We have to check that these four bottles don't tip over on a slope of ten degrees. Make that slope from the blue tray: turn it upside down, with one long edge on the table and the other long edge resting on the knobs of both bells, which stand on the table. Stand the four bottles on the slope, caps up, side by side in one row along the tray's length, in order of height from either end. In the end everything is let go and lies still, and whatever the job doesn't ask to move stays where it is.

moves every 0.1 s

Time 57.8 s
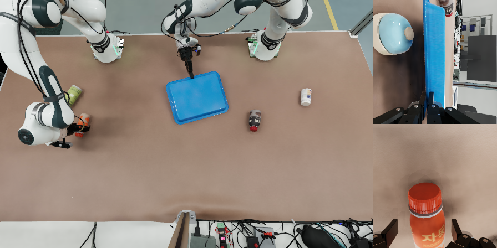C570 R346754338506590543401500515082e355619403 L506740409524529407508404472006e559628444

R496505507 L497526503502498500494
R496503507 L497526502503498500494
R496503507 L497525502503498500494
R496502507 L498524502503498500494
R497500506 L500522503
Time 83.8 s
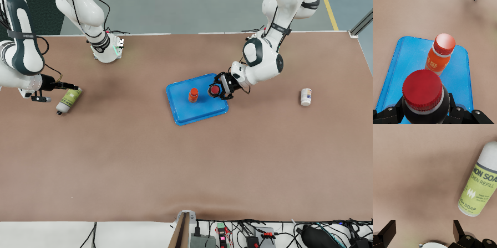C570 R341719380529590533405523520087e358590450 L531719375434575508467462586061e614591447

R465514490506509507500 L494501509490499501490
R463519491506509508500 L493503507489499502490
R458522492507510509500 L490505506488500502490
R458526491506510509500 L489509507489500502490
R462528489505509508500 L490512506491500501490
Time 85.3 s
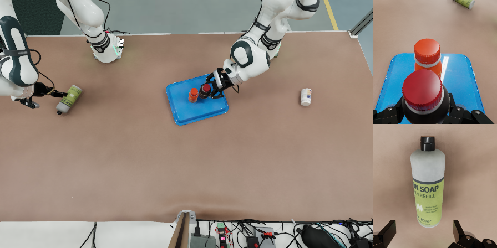C570 R318732382519590539408502540087e348595438 L520725377427568495473477594061e610593441

R490513489 L500505500497499498490
R492511489 L501504500498498498490
R494509489 L502503501498498498490
R494509489 L503502501499498497490
R494508490 L503502501499498497490
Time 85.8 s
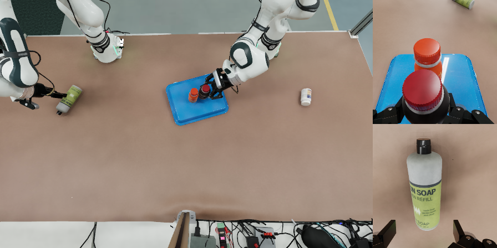C570 R316733381518590539409501541087e347596436 L519726377427568495473478594061e609594440

R496508491 L503502501499498497490
R498506494 L502501502
R500504496 L501500502
R501501498
R502499499 L502499500
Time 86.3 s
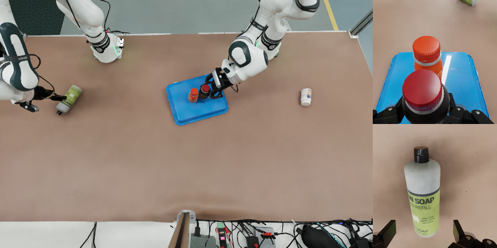C570 R315735379518590539409500541087e346597434 L519727377428569493472480594061e609594440

R502497500 L502499500
R502497501 L502499500
R502497501 L502499500
R501497502 L502499500
R501497502 L502499500
R501497502 L502499500
R501497502 L502499500
R501497502 L502499500
R500505500 L502502501
R500513498 L502505501
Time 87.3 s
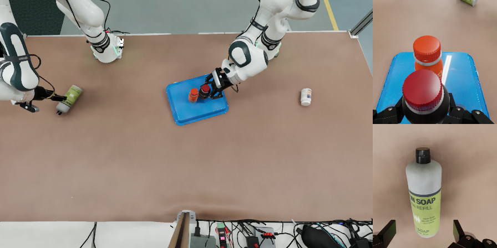C570 R315735378518590539409500541087e346597433 L520727377428569493471479594061e609594440

R501525498500501500500 L501509502
R501534498 L501513502
R502533499 L500512502
R502535500 L499514502
R502533500 L499514501
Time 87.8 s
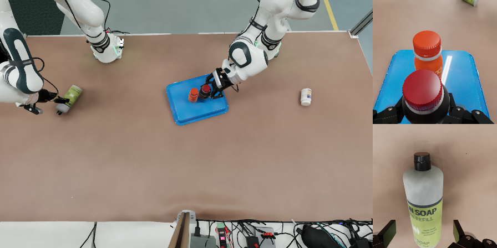C570 R316742378518591538409500542087e344599430 L520729378428569493470479593061e609594440

R501530500 L498514501
R501527501 L498513500
R501524501 L497511499
R501521502 L497510499
R501520502 L497509498
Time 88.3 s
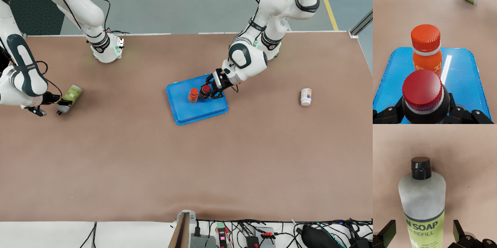C570 R316748378518591538409500542087e342601427 L520730379428569493470479593061e609594438

R501520503 L497509498
R501520503 L497509498
R501519503 L496509498
R501516503 L496509498
R500514503 L496508497
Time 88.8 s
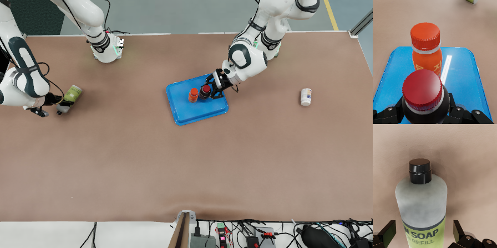C570 R316751378518591538409500542087e341603425 L521731379428569493470479593061e608595438

R500512502 L496508497
R500511502 L496507497
R500510502 L496507497
R500510502 L497505497
R500510502 L497503498
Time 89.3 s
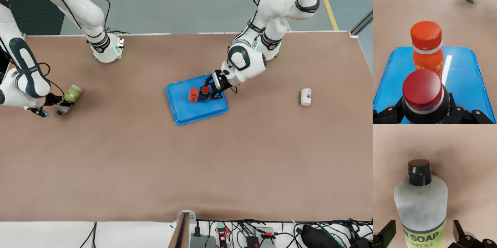C570 R316752378518591538409500542087e341603425 L520732378428569493471480594061e608596436

R500507502 L499503500
R499504501 L501503502
L502502503
R499498499 L502502503
R499497499 L502502503
R500497499 L502502503
R500497499 L502502503
R500497499 L502502503
R499497499 L502502503
R499497499 L502502503
R499497499 L502502503
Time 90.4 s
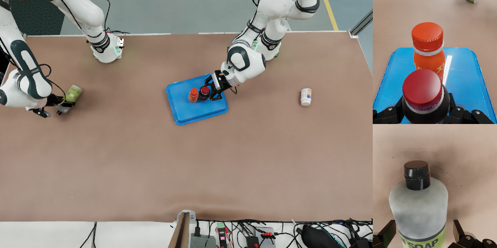C570 R316754379518590539409500542087e340604423 L519732378428569493471480594061e608596435

R500498500 L502502503
R500498500 L502502503
R501498501 L502502503
R501498501 L502502503
R501498501500501500460 L502502503500500500517
R501498501500501500460 L502502503500500500517
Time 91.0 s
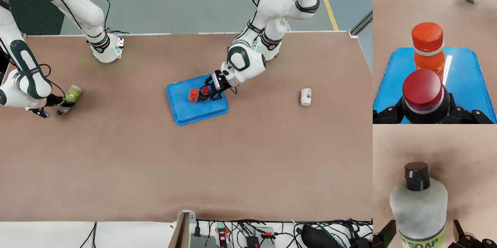C570 R316754378518591539409500542079e340604423 L519733378428569493471480594064e608596435

R501499501500501500460 L502502503500500500517
R501499502500500500460 L501501502500500500511
R501500502500500499460 L497495495
R501500502500500499460 L496492492
R501500502500500499460 L495492491
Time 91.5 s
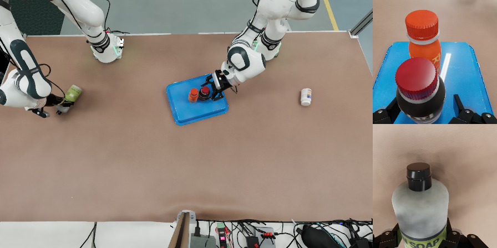C570 R316754378518591538409500542062e340604424 L520735380429570494471479594078e607596435

R501500502 L496492492
R501500502 L498494494
R501500502 L500497497
R501500502 L501498499
R504487501 L510491501
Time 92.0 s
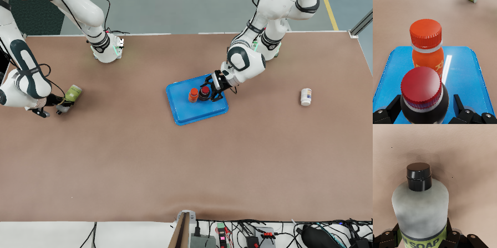C570 R316754379518590539409500542062e341603424 L519733378428569493471480594078e608596436

R507474501499499498490 L519482502
R515458499497496495490 L529472503502500499500
R522445497495494493490 L538463508504500498500
R536438494492492490490 L546453512507499497500
R546436494490490488490 L553448516509498495500
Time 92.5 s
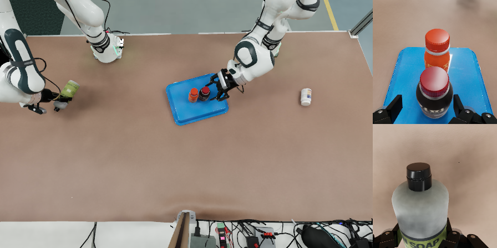C570 R321740379522590538408507537062e345598431 L528725376429571494470478593078e611592445

R551446495489489488490 L553452518511498494500
R551457496489489488490 L551459519511497493500
R550468496490489489490 L548467519512497492500
R550477495490489489490 L547477518513497491500
R551482493490489489490 L546482516514496490500
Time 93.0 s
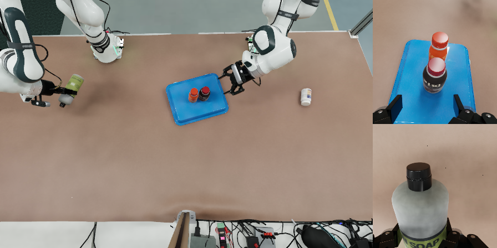C570 R339726378530590532406524523062e354592444 L543710377435576500465471589078e617588465

R552484492490489489490 L547486514514496490500
R539487493492492491490 L536491513511497492500
R539488493491492492490 L537494512511496491500
R541488492490492491490 L540497512512496490500
R548488491489491490490 L545498512513496489500
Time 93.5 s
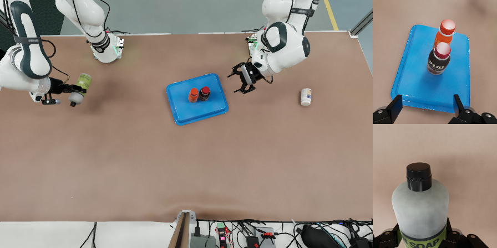C570 R354723378538588528407536510062e359590448 L556708378441581507459464584078e618588470

R540490491490493492490 L538497511511496491500
R541490491490492493490 L539497509511496491500
R542490490488492492490 L541498508512496489500
R547490489487491491490 L546499508514495488500
R539491489489493493490 L539499507512495490500
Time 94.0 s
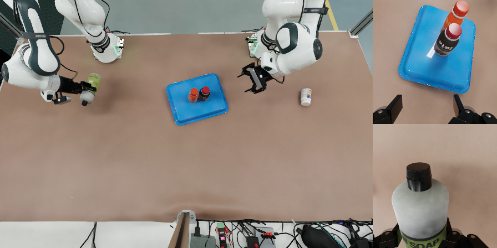C570 R370721377544586525412547496062e362590452 L569708379449585513452459578078e618588471

R540490490488493494490 L540499506512495490500
R542490489487493493490 L541501506512495489500
R547489488486492492490 L546502506514495487500
R538490489488494493490 L538502505512496489500
R540490489488494494490 L539503504512496489500
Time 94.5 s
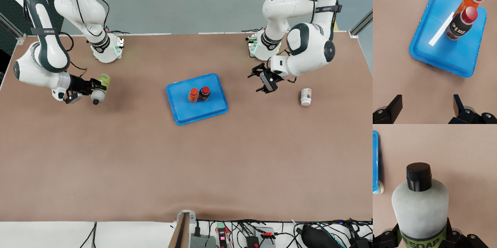C570 R385719376550584521418554482062e365589456 L582708379456588519444457571078e618588470

R542489489487494493490 L541505504513495488500
R547489488486493492490 L545507503515495487500
R539490490488494494490 L538507502513495490500
R540489490488494494490 L539508501513495490500
R542489489487494493490 L541509502514495488500
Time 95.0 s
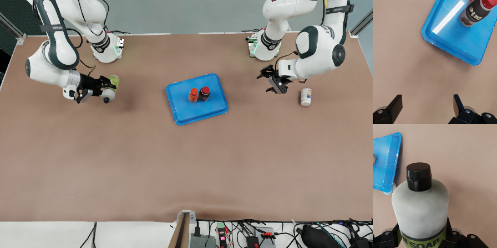C570 R400717375556581516425558468062e367589458 L595709379465590526436457564078e619588466

R547488487486493492490 L546510502515495487500
R539489489488494494490 L538508502513495489500
R540489489487494494490 L539508501513495489500
R543488488486495494490 L542509502513495487500
R548487488485494493490 L547510502514495486500
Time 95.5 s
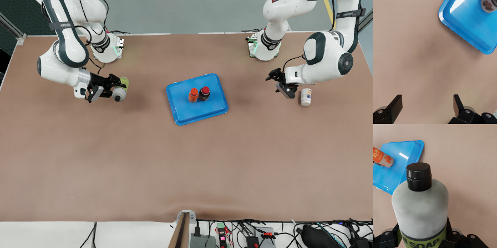C570 R415716374562578512434560454062e368589459 L608711379473590534429458556078e621588460

R539489490488495494490 L539508502512495488500
R540488490488495494490 L540509501512495488500
R542488488487495493490 L543511501512495487500
R548487487485495493490 L547512502513494485500
R540489488487496494490 L540510502512495488500
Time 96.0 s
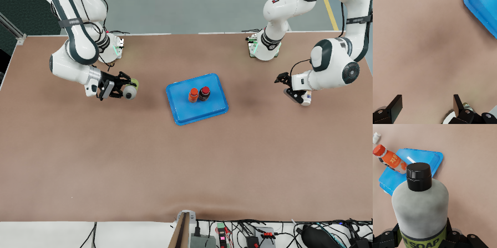C570 R430713373567574507443557441062e370589460 L621714379482590541421462548078e624589453

R542490488487495494490 L540510502512495487500
R545489487487495493490 L543510501512495486500
R550489485486495493490 L548511501513494485500
R543491485489496494490 L540509501511495487500
R546491483488496494490 L542510501511495487500
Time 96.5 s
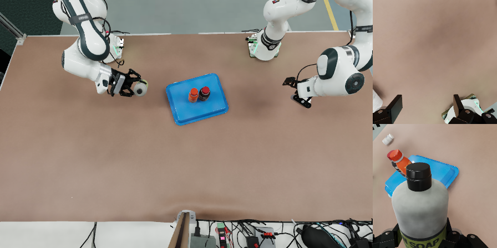C570 R443711374571570503452551429061e371589460 L634717378490587548415468541078e628590445

R550491481488495493490 L544511501511495486500
R555491479486495492490 L548511502512495484500
R548494480489496493490 L540509501510496486500
R550495480489496493490 L541511501510495486500
R552496480488496493490 L543512502510495485500
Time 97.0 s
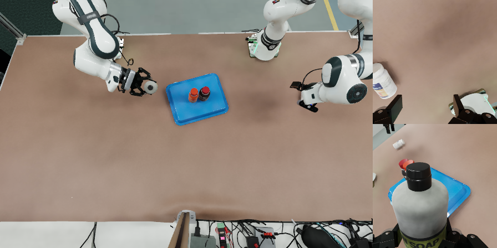C570 R457708373576565498461543418061e373590458 L646720378498584554410475535078e632593438

R558495479487496492490 L547514503511495484500
R549496481490497494490 L540512502509496487500
R551499481490497494490 L540515502509496487500
R552502480489497493490 L542517503509496486500
R557504479487497493490 L546519504510496484500
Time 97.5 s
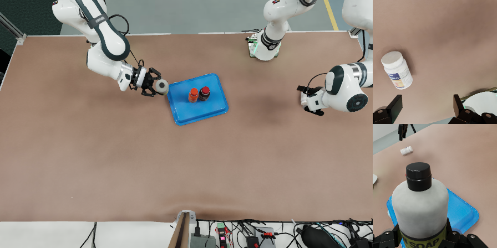C570 R472707372580559495470532410061e376591451 L658725378506580560406484530078e635597430

R557510480488497493490 L544520504509496485500
R553513480490497494490 L540520503508497486500
R547514480492498495490 L535518503508497488500
R538512480494500496490 L529515503507498489500
R533511481495501496490 L525512503506498490500
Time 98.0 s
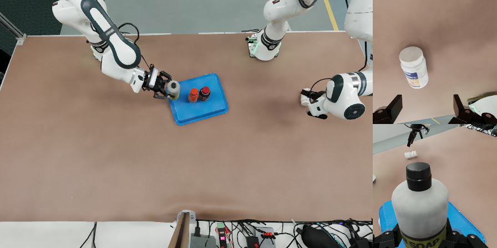C570 R485711370584554493477522405061e380595440 L668732379511575565404491526078e639601423

R528510483496501497490 L523510503505499491500
R525508485497502497490 L521508503504499491500
R523507485497502498490 L520507503504499492500
R522507486498502498490 L519507503504499492500
R521507486498502498490 L518508503504499492500
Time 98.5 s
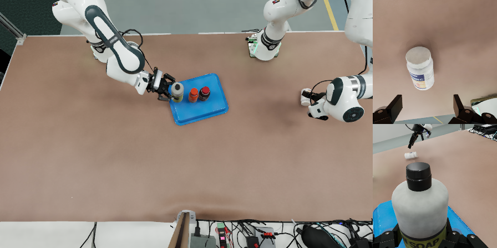C570 R490714369585553492479519404061e382597435 L672735379512574567403494524078e640604420

R521507487498502498490 L518509503504500492500
R519507487498502498490 L517508503504500492500
R517505487499502498490 L515506502503500493500
R515503487500503498490 L514505501503500493500
R513502487500503499490 L513503501502500494500
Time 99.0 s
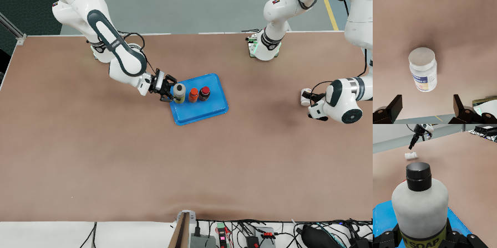C570 R492716369585552492480518404061e383598432 L673736380513573567403495524078e641605419

R512501488500503499490 L513502501502500494500
R512501488500503499490 L512502502502500494500
R512501489500503499490 L512502502502500494500
R511501490 L509503502502500495500
R508502493 L506502502502500497500
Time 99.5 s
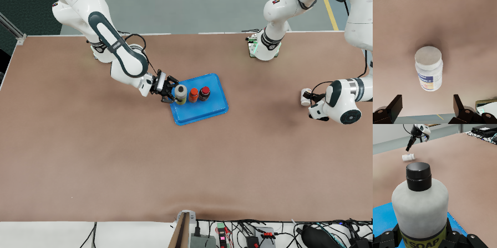C570 R494716366585551490478518404061e383599431 L676737380516571568403499524078e641605418

R505502496 L503501501
R501501499
L500498501
R498498501 L500498501
R498497501 L500498501
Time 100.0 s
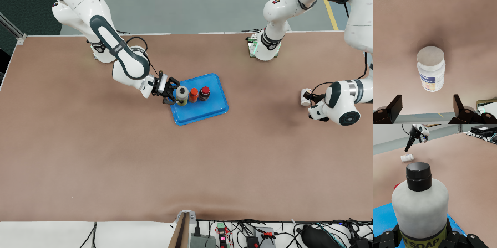C570 R495717365585551489477518404061e384601429 L676737380517570569403500524078e642607417

R498497501
R498497501
R498497501
R498497501
R498497501
R498497501
R497500501 L498506501
R497504502 L498514502
R497508503 L497524504
R496512504 L498533506
R496513504 L498531504
R497515505 L499531505
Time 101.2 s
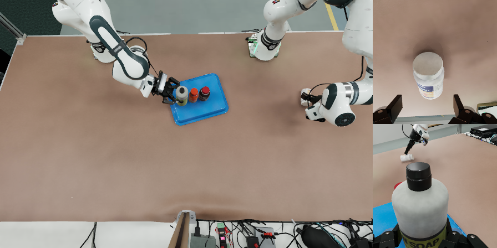C570 R495717366585551489477517404061e384601429 L676743382517570570403499524078e643609415

R498515504 L500528504
R498515503 L501525503
R499515503 L501522503
R499515502 L501519503
R499514502 L501518503
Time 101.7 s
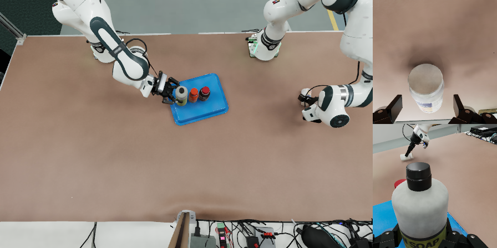C570 R494719366585551488477517404061e384601428 L676749383517569570403499524078e644611412

R500514502 L501517504
R500513502 L502517504
R500513502 L502518505
R500513501 L502516504
R500512501 L502513503
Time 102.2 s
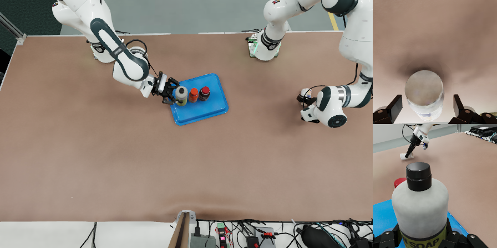C570 R494720366585551488477517404061e384601428 L676752384517570570403499524078e645612411

R500511501 L501510502
R500511501 L501508501
R500511501 L502508501
R500510501 L501507502
R500507500 L501505502
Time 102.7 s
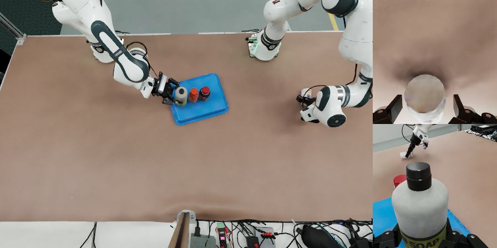C570 R494721367585551489477517404061e385602427 L676754384517570569403499524078e645613411

R501504500 L500502501
R501504500
R501504501
R501504501
R501504501
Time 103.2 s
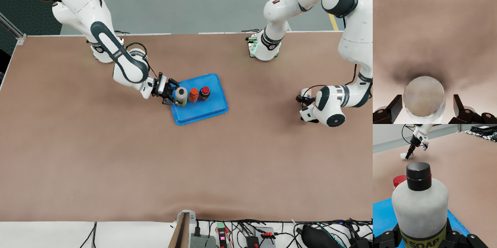C570 R494721367586551489477518404061e385602426 L676755384517571569403499524078e645613411

R501504501
R501504501
R500504501
R500504501
R499504501
R499504501
R499504501
R499504502
R499504502500500501524 L500499499500499500460
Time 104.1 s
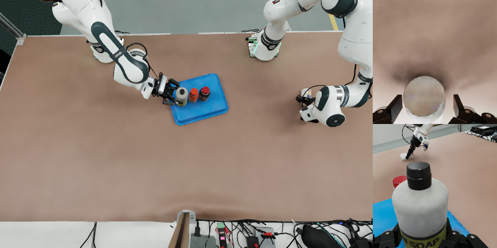C570 R495721366586550489477518404061e385602426 L676755384517570569403500524078e645613410

R499504502500500501524 L500499499500499500460
R499504502500500501524 L500499499500499500460
R499503501500500501519 L500499500500499500460
R498497498499500500505 L499499500500499500460
R499491495 L499500501500500500460
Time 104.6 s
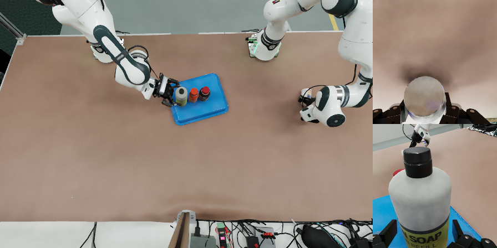C570 R494725368585552490478518404085e386604425 L676754384517571569403500524052e645613410

R499489494 L499500501500500500460
R499490496
R498492498
R497494500
R497495501
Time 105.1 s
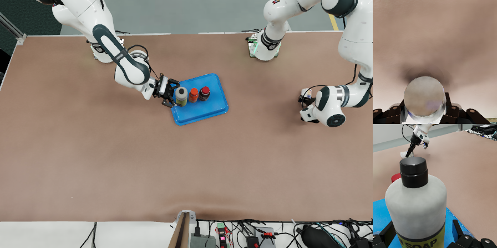C570 R495723366586551489478517404085e385603425 L676754384517571569403500524052e645613411

R497496502
R486491504 L496487501500500502490
R475486506 L493474501500501503490
R464476509 L484457501499502508490
R457468512 L476443501498504512490
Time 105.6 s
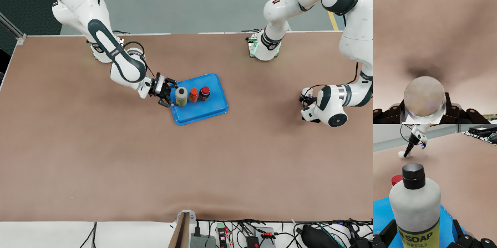C570 R490719365585551487476515404085e383600430 L675750383516571569403499524052e644610413

R450459515 L463435503496506518490
R445454517503498501500 L455432506495507521490
R445457517503498502500 L451443508494508522490
R447461517503499503500 L451455510494508522490
R453469517503499503500 L455468510494508520490
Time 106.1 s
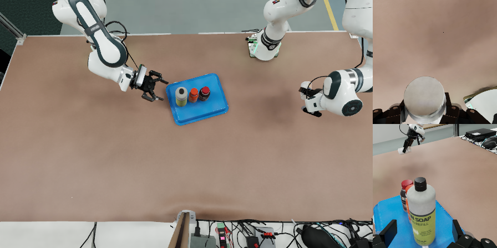C570 R472704366585552487476515404085e375591449 L660730382505577563408480532052e637599427

R455476517503498505500 L455478509495508520490
R454480515504498505500 L454484508494508520490
R454483512504498506500 L454487506494508520490
R452485510504498506500 L454490504493508520490
R451488510504499507500 L453491503492508519490
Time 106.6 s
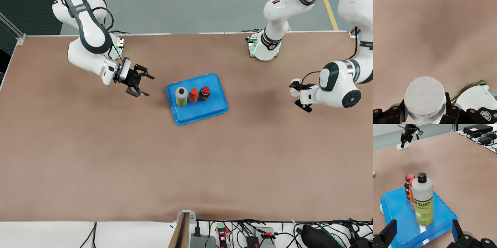C570 R456696367581557487475514404085e371589465 L643725383493580559417462541052e633594435

R450489510504499507500 L453493501491508519490
R452490510504499507500 L451493501490508519490
R455491510504499507500 L450493501489509519490
R459492510504499507500 L452493501489509518490
R463494510504499506500 L451492501489509517490
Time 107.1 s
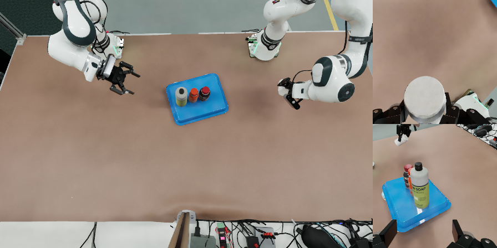C570 R440691367577563488474513404085e369589475 L626724383480582554431449552052e630592439

R466495509504499506500 L450492500488509517490
R469496509504499506500 L452492500488508517490
R478498509504499505500 L452492500487508517490
R487499509503499503500 L452492500487508517490
R493501509503499502500 L454492500487508516490
